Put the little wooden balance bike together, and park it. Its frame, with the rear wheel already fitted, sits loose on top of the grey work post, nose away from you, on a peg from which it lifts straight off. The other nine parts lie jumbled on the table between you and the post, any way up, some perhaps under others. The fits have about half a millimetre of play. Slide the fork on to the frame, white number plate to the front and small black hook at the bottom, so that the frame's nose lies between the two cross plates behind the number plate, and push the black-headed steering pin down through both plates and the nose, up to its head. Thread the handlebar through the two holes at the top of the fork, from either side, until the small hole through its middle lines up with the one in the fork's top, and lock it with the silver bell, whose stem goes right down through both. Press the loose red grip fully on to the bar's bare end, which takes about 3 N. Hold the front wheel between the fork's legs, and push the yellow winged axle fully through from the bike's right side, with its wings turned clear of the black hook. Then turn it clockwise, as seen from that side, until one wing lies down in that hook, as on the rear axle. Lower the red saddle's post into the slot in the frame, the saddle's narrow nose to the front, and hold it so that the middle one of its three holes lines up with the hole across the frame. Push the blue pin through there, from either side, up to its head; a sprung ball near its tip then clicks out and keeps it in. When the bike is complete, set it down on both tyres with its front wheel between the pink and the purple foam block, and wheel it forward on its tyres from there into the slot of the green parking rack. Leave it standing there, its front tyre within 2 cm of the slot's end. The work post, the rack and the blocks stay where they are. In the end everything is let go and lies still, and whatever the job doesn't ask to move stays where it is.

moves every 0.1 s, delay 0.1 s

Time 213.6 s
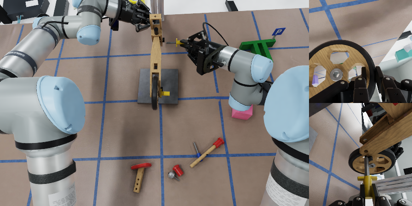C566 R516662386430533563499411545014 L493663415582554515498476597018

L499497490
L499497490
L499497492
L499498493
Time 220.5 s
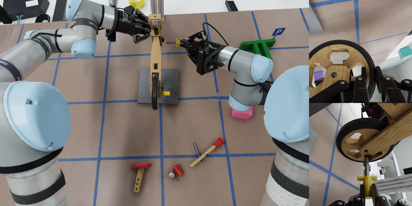C566 R516662386430533563499411545014 L492659399583554516497476597018

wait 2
R500500501499498500490
R500500503499496500490
R497500503499496500490
R494500502500497500490
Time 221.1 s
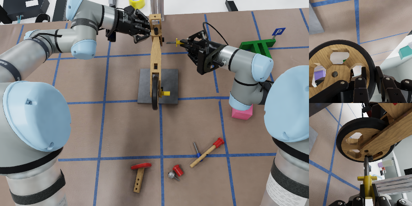C566 R516662386429533562498411546014 L492659399583554516497476597018

R491500501
R489501501
R489501500
R490501500
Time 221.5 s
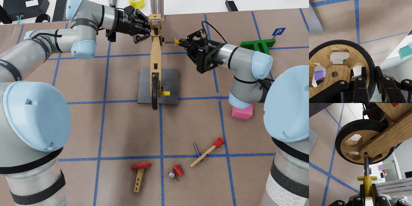C566 R514662387428533561498411545014 L492659399583554516497476597018

R491501500
R492501500
R492501500
R492501500
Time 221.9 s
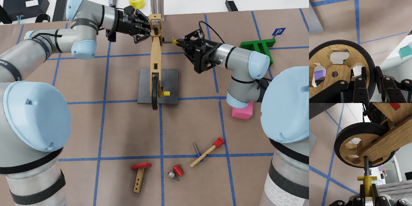C566 R512662387428533561498411545014 L492659399583554516497476597018

R491501499
R489501499
R491501499
R491501499
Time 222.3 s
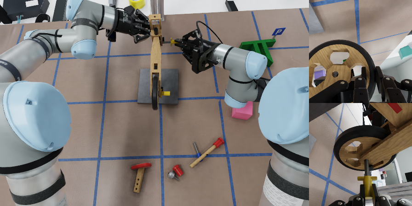C566 R510662387428533561498411545014 L492659399583554516497476597018

R490501500
R491501500500499499490
R491501500
R492501499
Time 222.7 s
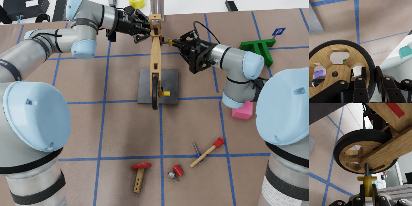C566 R508662387427533560497411545014 L492659399583554516497476597018

R492501499
R493501499
R493501499
R493501499
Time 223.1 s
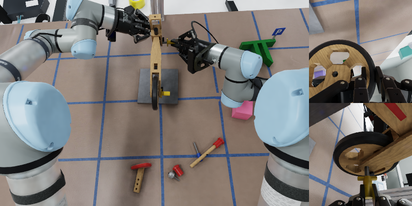C566 R506662387428534560496411545014 L492659399583554516497476597018

R493501499
R492501499
R492501498
R500500500 L502500499
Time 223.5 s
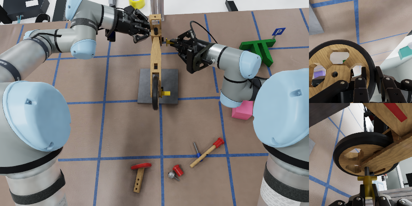C566 R506662387428534560496411545014 L491659399583554517496476597018

R500500500 L502500499
R501500499 L502500499
L502500499
L502500499
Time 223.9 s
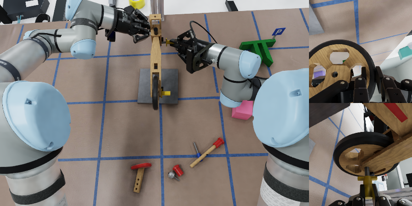C566 R506662387427534560496411546014 L491659399583554517496476597018

L502500499
L502500499
L502500499
R501500500500501500490 L502500499500500500514
R501500499500502501490 L502500499500500500507
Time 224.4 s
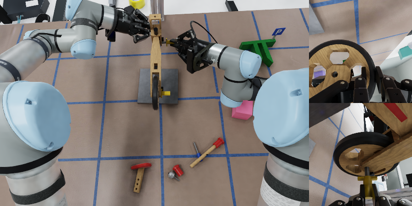C566 R506662387427534560496411545014 L492659399583554517496476597018

R499500499 L501500499500500500507
R497500499 L501500499500500500507
R496501499
R494501499
